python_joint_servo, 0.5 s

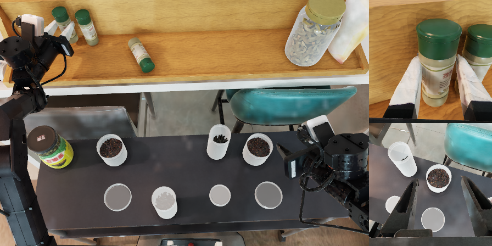R joints 22 75 -49 12 1 1, 278 -213 136, 75 32 -58, 39 -92 0, 52. L joints 9 135 -87 -44 -25 -1, 609 354 158, 96 -29 0, -29 -96 1, 36. Camera 6 15 776, 45 1 -89, 2 -100 -1
right.servo_j([0.384, 1.306, -0.860, 0.205, 0.017, 0.013])
right.gripper.move(0.052)
left.servo_j([0.163, 2.356, -1.514, -0.773, -0.440, -0.012])
left.gripper.move(0.036)

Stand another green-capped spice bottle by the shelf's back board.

left.servo_j([0.163, 2.376, -1.476, -0.834, -0.434, -0.013])
left.gripper.move(0.000)
